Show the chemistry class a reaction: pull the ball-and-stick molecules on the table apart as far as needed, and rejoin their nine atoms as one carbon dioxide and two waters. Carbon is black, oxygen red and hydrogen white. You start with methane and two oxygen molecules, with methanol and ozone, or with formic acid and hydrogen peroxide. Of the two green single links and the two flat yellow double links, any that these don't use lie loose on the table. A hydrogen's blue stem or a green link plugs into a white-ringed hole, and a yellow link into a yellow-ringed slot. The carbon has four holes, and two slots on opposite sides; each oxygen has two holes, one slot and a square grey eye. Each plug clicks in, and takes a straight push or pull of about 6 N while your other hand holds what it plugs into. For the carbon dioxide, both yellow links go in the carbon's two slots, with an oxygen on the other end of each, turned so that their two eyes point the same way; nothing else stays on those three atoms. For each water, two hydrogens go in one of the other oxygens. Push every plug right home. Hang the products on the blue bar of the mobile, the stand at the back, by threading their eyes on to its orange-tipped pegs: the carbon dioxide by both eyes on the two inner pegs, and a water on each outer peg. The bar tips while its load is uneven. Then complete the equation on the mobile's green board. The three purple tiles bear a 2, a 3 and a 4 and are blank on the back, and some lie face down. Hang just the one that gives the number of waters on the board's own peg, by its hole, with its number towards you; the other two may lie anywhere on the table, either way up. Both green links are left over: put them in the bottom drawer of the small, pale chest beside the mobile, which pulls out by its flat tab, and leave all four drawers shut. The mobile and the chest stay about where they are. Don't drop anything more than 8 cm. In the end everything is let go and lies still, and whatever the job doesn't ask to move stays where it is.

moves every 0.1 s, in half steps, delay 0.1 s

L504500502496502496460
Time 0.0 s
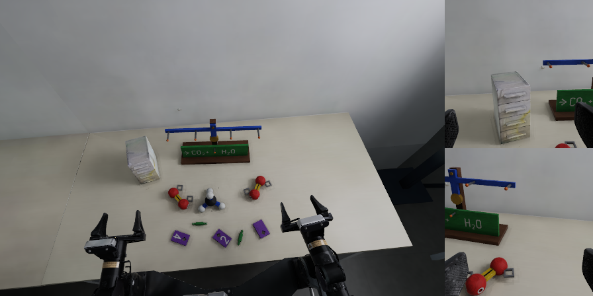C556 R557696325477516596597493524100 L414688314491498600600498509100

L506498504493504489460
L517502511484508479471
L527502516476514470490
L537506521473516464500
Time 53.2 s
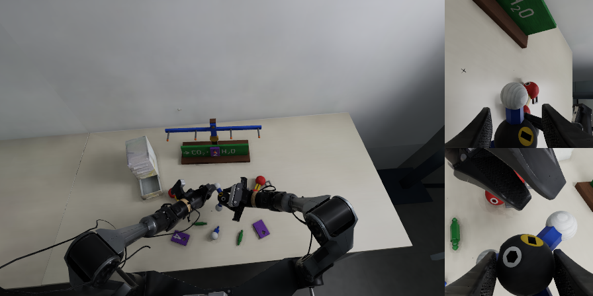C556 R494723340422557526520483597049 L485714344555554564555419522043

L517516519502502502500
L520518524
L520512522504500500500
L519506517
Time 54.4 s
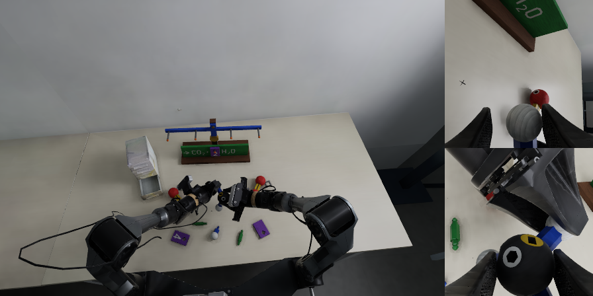C556 R494723340422557526520483597049 L489721350553556564558421522043

L508492501
L508492501
L508492501
L506494500
L504496500
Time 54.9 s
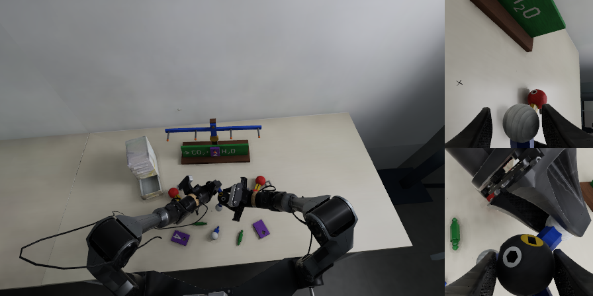C556 R494723340422557526520483597049 L490720351553555564557420521043

hold
hold
hold
R500500500498500500490 L500500500502500500460
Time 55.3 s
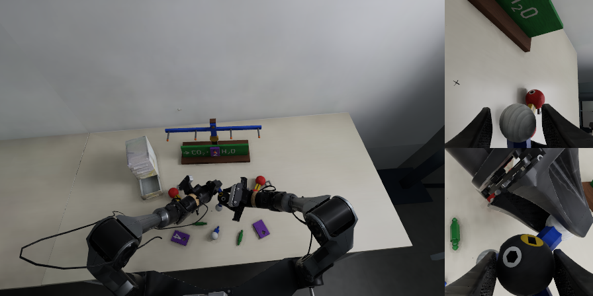C556 R494723340422557526520483597049 L491720351554555564556420521043

R498500500 L500500500502500500460
R503510490496498498490 L493494510502496498472
R505518482496496496490 L487488517502494496472
R506522480494496494490 L484486521502492496472
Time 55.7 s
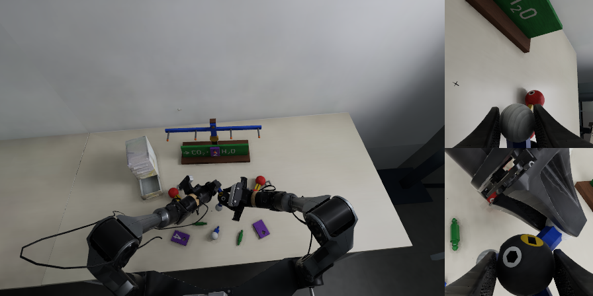C556 R494723340422558526520484597049 L491720351553554565556420520029

R508526477494494494490 L482484525502492494490
R510528473495494492490 L480482529504492494490
R510530471495494492490 L477480532505490492490
R512534469493494491490 L477478534505490492490
R512530473493496491490 L488478525505494492490
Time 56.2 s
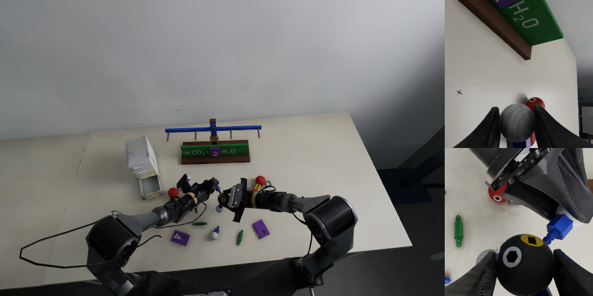C556 R495725338423559523518485597049 L488718355552552568554419521029

R510524479494496494490 L491484517502496496490
R507522483494498494490 L491488513
R507520485496498496490 L493492510
R507518487496498496490 L494496506
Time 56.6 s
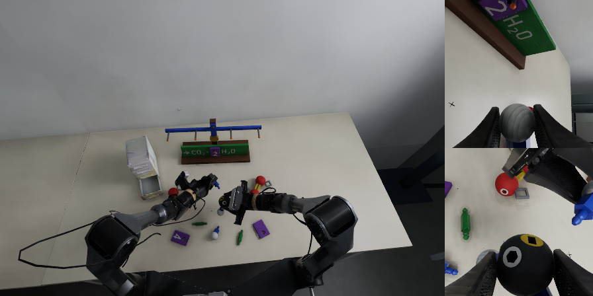C556 R495726337424561522516485598049 L487717357552551569552417522029

R507516488 L496498504
R505516488 L496498502
R505514488 L496498502
R505512490 L496498502
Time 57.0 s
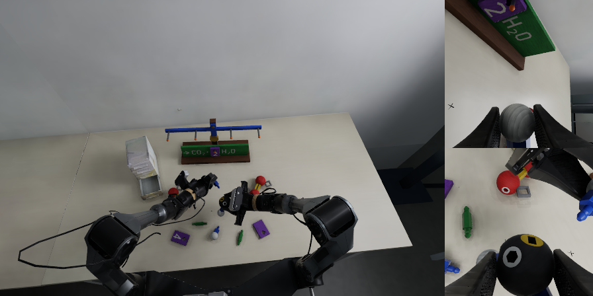C556 R496726336424561521516486598049 L487717357552550569552417522029

R502510494 L496498502
R502506496
hold
hold
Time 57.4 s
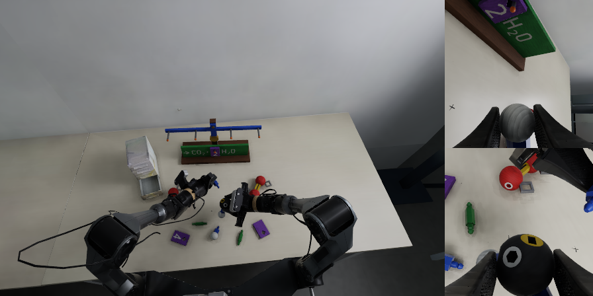C556 R496727335424562520516487598049 L486717357552551569552417522029

hold
hold
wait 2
L504508500496502504490
L508522501491504509490
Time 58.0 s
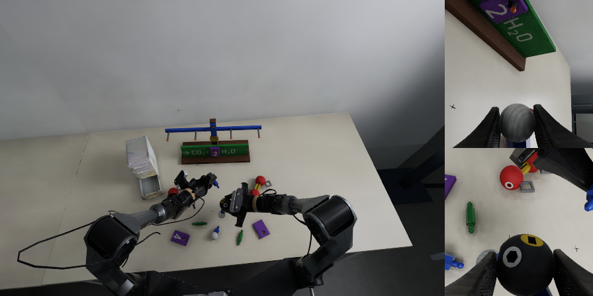C556 R496728335424562520516487598049 L486716357551551569552418522029

L508542501482504521490
L508564499476504530490
L502576498471504538490
L498578496471504542490
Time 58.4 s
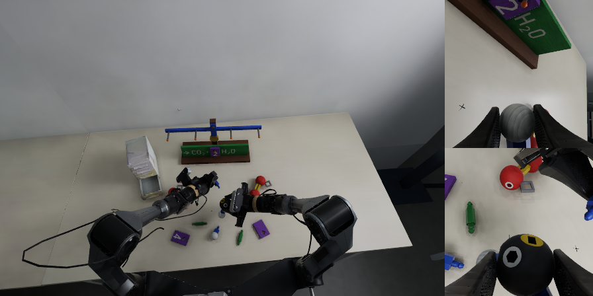C556 R496728335424562520516487598049 L487721359547561564561425527029

L488572497473500544490
L480566496475498544490
L472560500478496546490
L466554501480494549490
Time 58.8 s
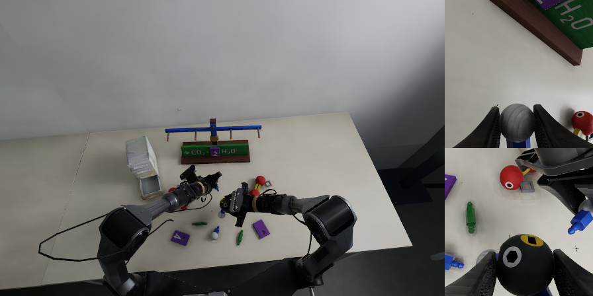C556 R496728335424562520516487598049 L485732360528580553577448538029

L460544503484492549490
L454536504486488547490
L449526506488486547490
L447518508490484547490
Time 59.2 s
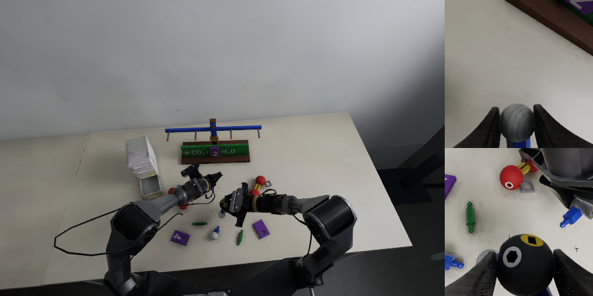C556 R496728335424562520516487598049 L479736362507587549584469544029

L451518506493486544490
L458522505495486538490
L472530500496490526490
L484534497497494514490
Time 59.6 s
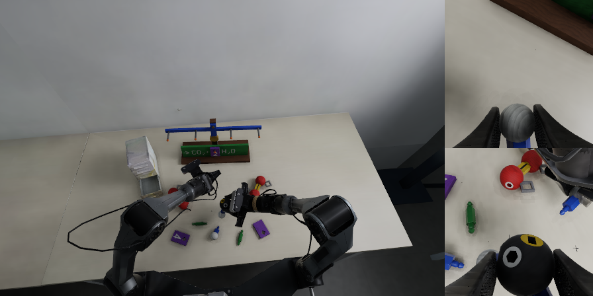C556 R496728335424562520516487598049 L472738365483587547585489551029

L492534493497498508490
L496532494498500506490
L498528494
L499530492
